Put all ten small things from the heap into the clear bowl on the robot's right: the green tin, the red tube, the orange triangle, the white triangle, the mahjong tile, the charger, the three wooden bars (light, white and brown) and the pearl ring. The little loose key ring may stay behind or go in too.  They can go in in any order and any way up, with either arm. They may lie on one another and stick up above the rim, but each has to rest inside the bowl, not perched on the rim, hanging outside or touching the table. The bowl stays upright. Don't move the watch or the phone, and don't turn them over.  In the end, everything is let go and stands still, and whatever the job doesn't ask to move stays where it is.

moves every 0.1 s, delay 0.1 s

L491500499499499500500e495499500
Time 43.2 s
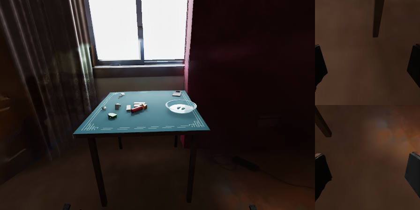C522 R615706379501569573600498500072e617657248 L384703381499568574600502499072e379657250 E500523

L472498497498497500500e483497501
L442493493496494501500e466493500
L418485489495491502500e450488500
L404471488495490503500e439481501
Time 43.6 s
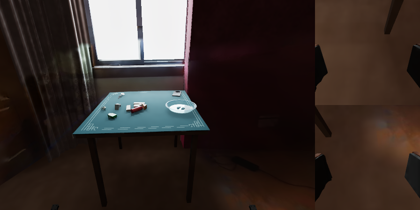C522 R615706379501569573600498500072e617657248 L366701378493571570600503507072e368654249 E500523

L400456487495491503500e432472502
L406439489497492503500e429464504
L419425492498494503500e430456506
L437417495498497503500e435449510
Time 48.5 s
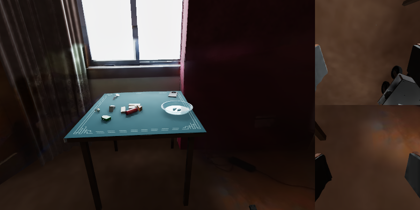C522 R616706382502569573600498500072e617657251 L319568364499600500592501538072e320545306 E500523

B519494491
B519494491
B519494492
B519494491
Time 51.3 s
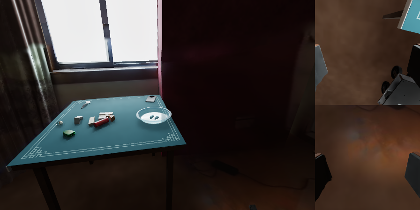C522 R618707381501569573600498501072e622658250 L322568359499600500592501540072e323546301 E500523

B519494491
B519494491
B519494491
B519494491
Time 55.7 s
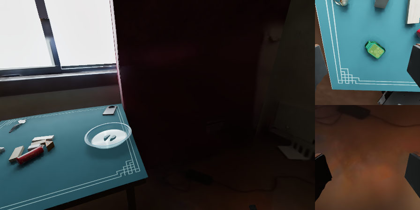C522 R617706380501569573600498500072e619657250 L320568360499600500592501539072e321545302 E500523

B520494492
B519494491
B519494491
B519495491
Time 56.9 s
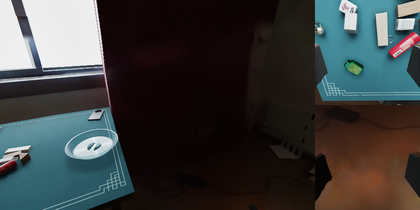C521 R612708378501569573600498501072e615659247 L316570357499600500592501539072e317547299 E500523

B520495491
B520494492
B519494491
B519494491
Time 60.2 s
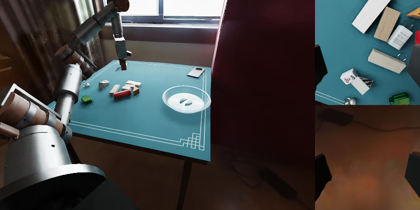C536 R684706271547569555577498437072e602657168 L450584452500600501526501404072e408551401 E541537

L504517505500524501500e502505501
L504516505500522501500e502505501
L504515505500520500500e502505501
L503514504500518500500e501505501
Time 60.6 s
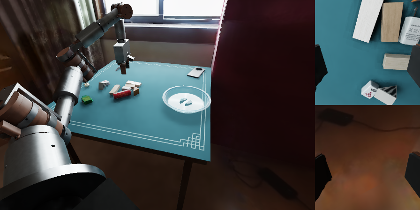C536 R684706271547569555577498437072e602657168 L452591454500600501490501400072e408553401 E541537

L503512503499517500500e501504501
L502510503499514500500e501503501
L501508502500511500500e500503500
L501506501500508500500e499502500
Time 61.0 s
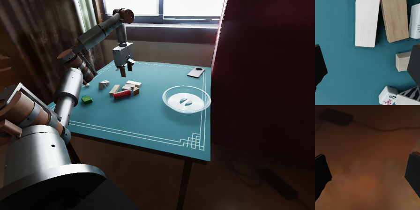C536 R684706271547569555577498437072e602657168 L453596456500600500467500405072e409555401 E541537

L501504501500504500500e500501500
Le500501500
hold
hold
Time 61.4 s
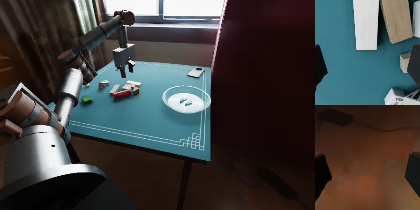C536 R684706271547569555577498437072e602657168 L453597456500600500462500407072e409555401 E541537

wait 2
L500506501500500501495
L500511502500501501495
L499514502500501500491
L499514502500500500491
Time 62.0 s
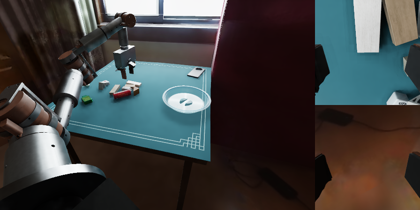C536 R684706271547569555577498437072e602657168 L454600456500600500461500408066e409556402 E541537

L498510501500500500491
L499509500500500500491
L500510500500500500491
L500511500500500500491
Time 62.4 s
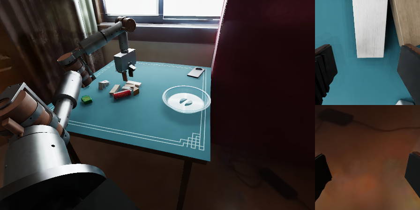C536 R684706271547569555577498437072e602657168 L453605457500600500461500408052e407558401 E541537

L499509500500500500491
L499507500500500501492
L500507500500499501495
L500506500500499500491
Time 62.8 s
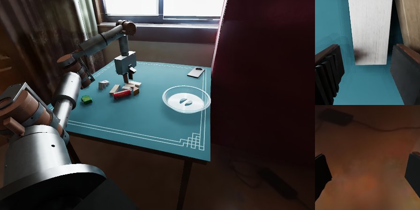C536 R684706271547569555577498437072e602657168 L453608457499600500461500408041e406559401 E541537

L499504500500500500492
L499501500500500500491
L500500500500500500491
L500500500500500500491
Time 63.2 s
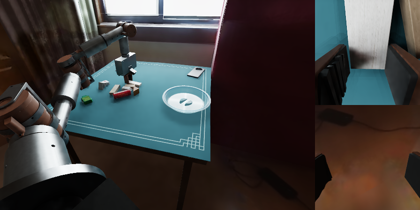C536 R684706271547569555577498437072e602657168 L453609457499600501461500408031e406560401 E541537

L500500500500500500495
L500500500500500500495
L500500500500500500495
L500500500500500500506
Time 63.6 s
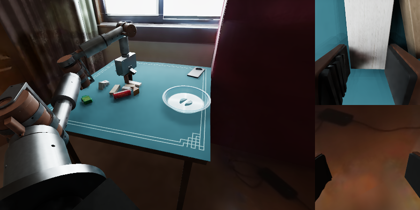C536 R684706271547569555577498437072e602657168 L453609457499600501461500408031e406560401 E541537

L500497500
L500493500
L500489500
L501487500
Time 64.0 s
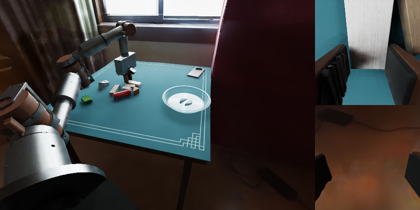C536 R684706271547569555577498437072e602657168 L453608457499600500462500408031e406559401 E541537

L501486500
L500488500
L501494500
hold
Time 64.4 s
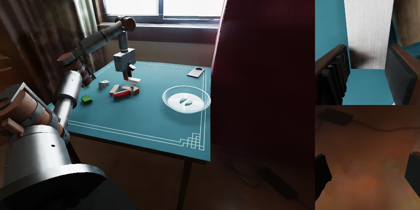C536 R684706271547569555577498437072e602657168 L453603457499600500462500408031e408557401 E541537

hold
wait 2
L502500500e501500500
L509499498500498500500e504499501
L519498495500496499500e509498502
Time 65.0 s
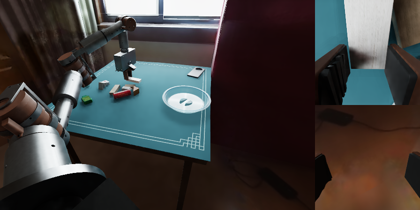C536 R684706271547569555577498437072e602657168 L454603457499600500462500407031e409557402 E541537

L528497492501495499500e514497502
L536496489501494500500e519495503
L542495486500493500500e524494503
L547495483500492499500e527494502
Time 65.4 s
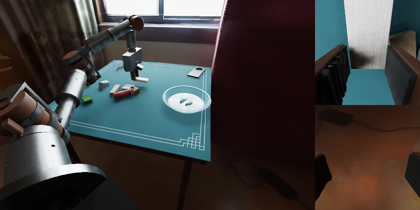C536 R684706271547569555577498437072e602657168 L466602453500600501471501404031e415556403 E541537

L551496479500491499500e529493501
L553496474500490499500e531493500
L553496471500489500500e532493499
L552496468500490500500e534492498
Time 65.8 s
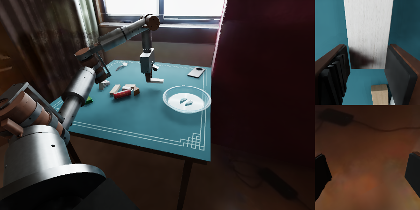C536 R684706271547569555577498437072e602657168 L488600444501600501487501401031e427553403 E541537

L551496466500490500500e533492496
L548497464500489500500e533492495
L544498463500490500500e531493494
L540499463499491500500e529494493
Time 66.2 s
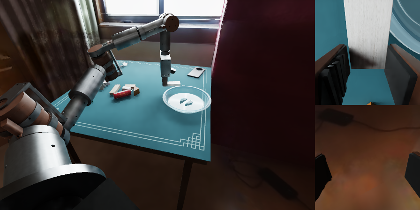C536 R684706271547569555577498437072e602657168 L509598429501600501504501400031e441550402 E541537

L536499465499491501500e528494493
L530500467500492501500e525494493
L525500471500494501500e520496494
L519500477500495501500e516497494
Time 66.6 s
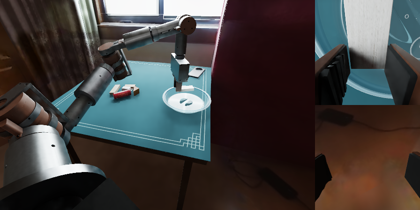C536 R684706271547569555577498437072e602657168 L524598415500600500518500402031e452547399 E541537

L514501482500496500500e511498496
L508500489e506499498
L503500496e502499499
hold
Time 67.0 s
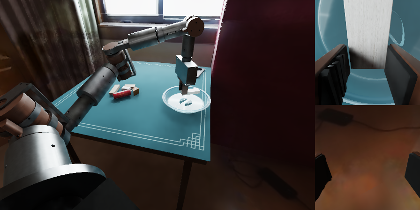C536 R684706271547569555577498437072e602657168 L529598409500600500522500403031e456547398 E541537

hold
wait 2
L497500505
L495500510500499500500
L497506507
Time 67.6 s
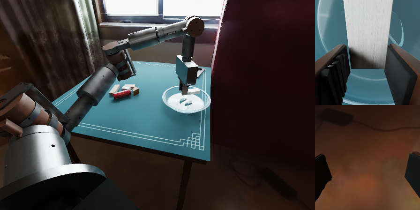C536 R684706271547569555577498437072e602657168 L528598410500600500523500403031e456547398 E541537

L499512502
L500514500
L500514500
L500513500
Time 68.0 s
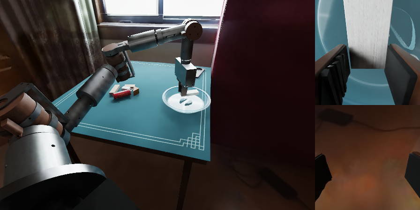C536 R684706271547569555577498437072e602657168 L528602411500600500523500403031e455548398 E541537

L499511500
L499508500
L500507500
L500506500
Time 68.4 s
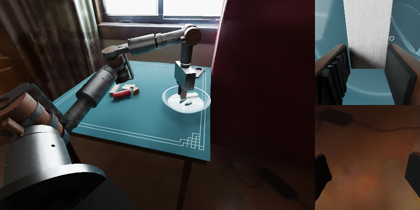C536 R684706271547569555577498437072e602657168 L528606411500600500523500403031e454551399 E541537

L499504501500500500514
L500501500500500500507
hold
hold
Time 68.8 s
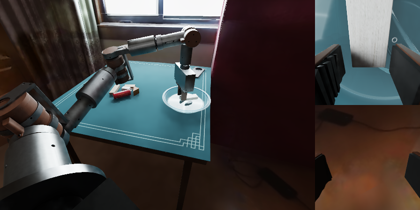C536 R684706271547569555577498437072e602657168 L528608411500600500523500403039e454551399 E541537

hold
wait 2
L500494500
L500488500
L500486501
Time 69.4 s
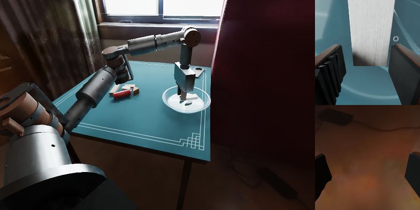C536 R684706271547569555577498437072e602657168 L528607411500600500523500403038e454551399 E541537

L500486500
L500487500
L501491500500500500510
L501495500500500500510
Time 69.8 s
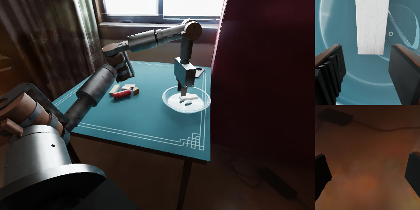C536 R684706271547569555577498437072e602657168 L528601412500600500524501403042e455548398 E541537

L500498500
hold
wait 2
L495499504500498500500e496500501
L479497513499492500500e483502506
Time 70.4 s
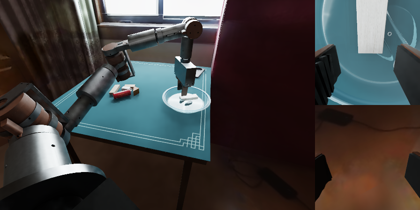C536 R684706271547569555577498437072e602657168 L528601412500600500524501403048e454548399 E541537

L459495526499483500500e465505510
L440494535500476500500e449507512
L424493538500471500500e435510511
L411494537500467499500e426513507
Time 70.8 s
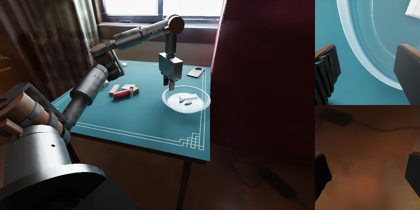C536 R684706271547569555577498437072e602657168 L507598422499600499550500413048e438550402 E541537

L403496533500465499500e421515500
L400498525500464500500e422517493
L403499516500465500500e426518487
L411501508500469499500e434517482
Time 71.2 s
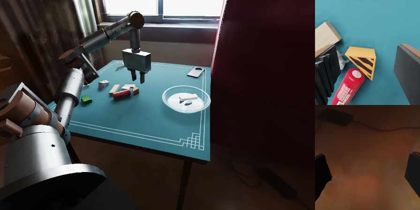C536 R684706271547569555577498437072e602657168 L461597435499600499590500456048e404557400 E541537

L424502502500473500500e445515481
L443502499500479500500e460512483
L467502498501488500500e477507489
L487501499500496500500e491503495
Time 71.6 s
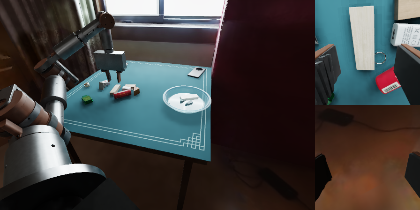C536 R684706271547569555577498437072e602657168 L438597434499600500599501485048e386561394 E541537

L498500500
hold
hold
hold
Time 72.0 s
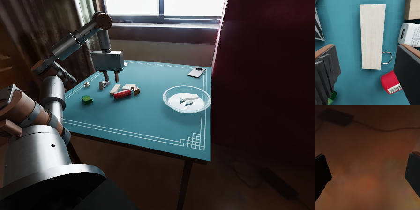C536 R684706271547569555577498437072e602657168 L436597434500600500599500487048e385562393 E541537

hold
L503505500
L507509501501501500500
L504512501
L501514500
L500515499
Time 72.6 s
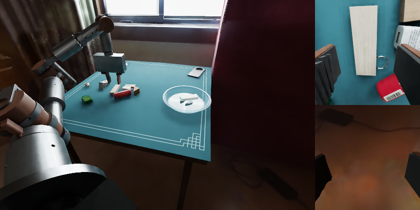C536 R684706271547569555577498437072e602657168 L438601435500600501599500485048e384563393 E541537

L499515499
L499514500
L499511500
L499508500500499500495
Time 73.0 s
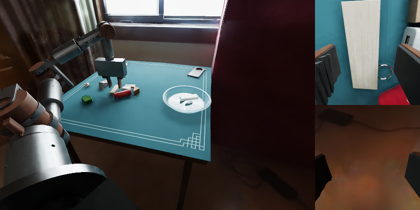C536 R684706271547569555577498437072e602657168 L438606435500600501599500485048e382564392 E541537

L499507500500499500495
L499506500500500501491
L500504500500500500491
L500501500500500500491
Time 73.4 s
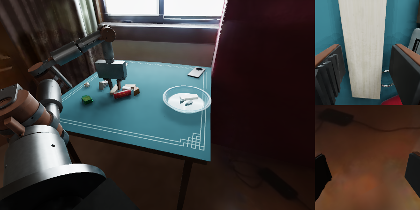C536 R684706271547569555577498437072e602657168 L438609435500600501599501486038e382564391 E541537

L500500499500500500491
L500500500500500500491
L500500500500500500491
L500500500500500500495
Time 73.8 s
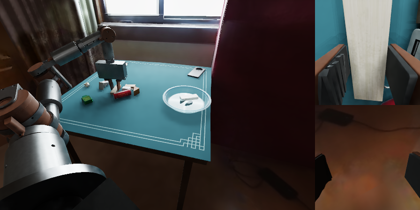C536 R684706271547569555577498437072e602657168 L438609435500600501599500486031e381564391 E541537

L500500500500500500495
L500500500500500500495
L500500500500500500506
L500497500
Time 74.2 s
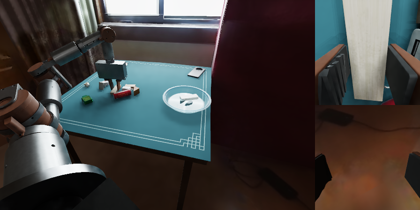C536 R684706271547569555577498437072e602657168 L438609435500600501599500486031e381564391 E541537

L500493500
L500489500
L500487500
L501486500
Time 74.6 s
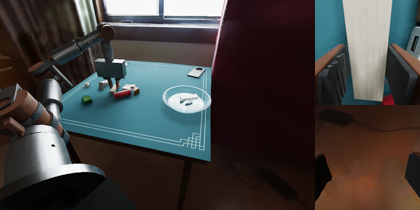C536 R684706271547569555577498437072e602657168 L437607435499600501599501486031e382564392 E541537

L501485501
L501485501
L501486500
L501491500
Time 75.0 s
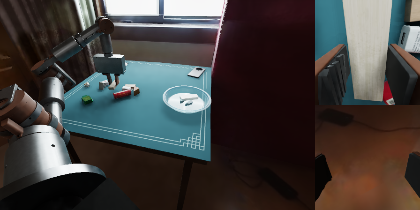C536 R684706271547569555577498437072e602657168 L437600435499600501599501486031e384563393 E541537

L501497500
L500499500
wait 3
L507500500500502500500e505498503
L528498500500509500500e518495509
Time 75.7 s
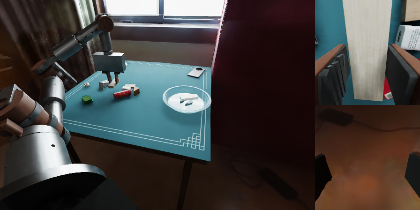C536 R684706271547569555577498437072e602657168 L438599435499600501599501486031e387562394 E541537

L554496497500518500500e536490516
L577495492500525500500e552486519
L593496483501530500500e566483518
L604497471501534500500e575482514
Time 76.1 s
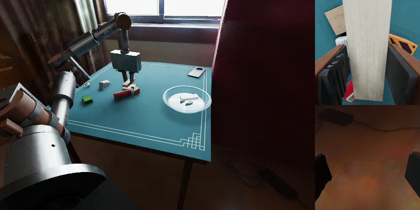C536 R684706271547569555577498437072e602657168 L464597433500600501591500458030e403557400 E541537

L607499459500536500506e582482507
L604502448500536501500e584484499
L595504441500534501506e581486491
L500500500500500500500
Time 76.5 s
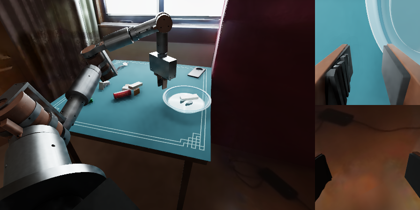C536 R684706270547569555577498436072e602657168 L508597415501600501556500417025e434551403 E541537

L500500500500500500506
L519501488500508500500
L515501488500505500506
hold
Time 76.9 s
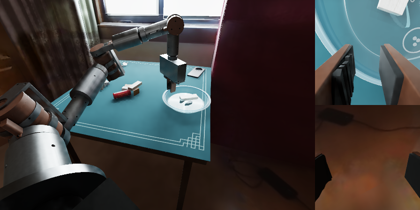C536 R684706270548569555577497437072e602657168 L514597411501600501550500413019e442549402 E541537

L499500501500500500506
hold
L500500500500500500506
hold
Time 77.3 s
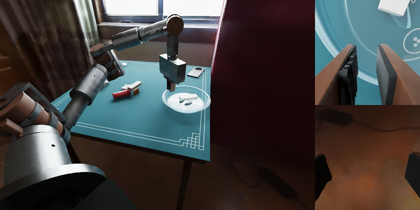C536 R683706271547569555577497437072e602657168 L514597411501600501550500414015e441549402 E541537

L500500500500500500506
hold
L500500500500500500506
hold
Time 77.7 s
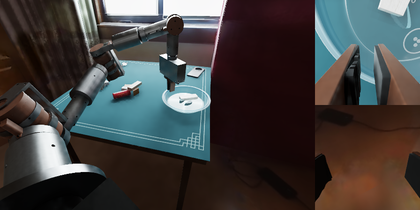C536 R683706271547569555577497437072e602657168 L514597411501600501550500414011e441549402 E541537

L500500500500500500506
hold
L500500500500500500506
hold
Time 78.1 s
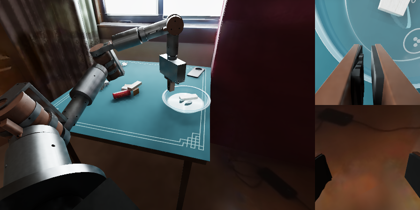C536 R683706271547569555577497437072e602657168 L514597411501600501550500414006e441549402 E541537

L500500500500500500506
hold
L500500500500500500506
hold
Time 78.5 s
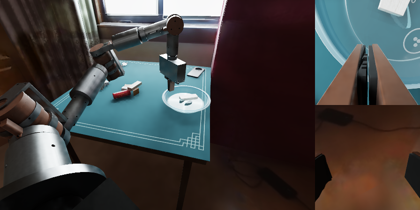C536 R683706271547569555577497437072e602657168 L514597411501600501550500414001e441549402 E541537

L500500500500500500506
hold
L495498503500498500540
L490496505500496501540
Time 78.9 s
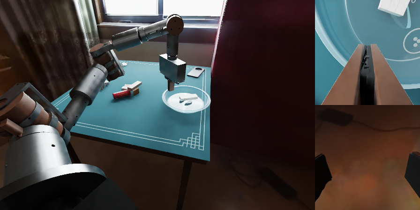C536 R683706271547569555577497437072e602657168 L514597412501600501551500414009e441549402 E541537

L488496506500496501529
L488496506500496500508
L488496506499496500500
L488496506499496500500
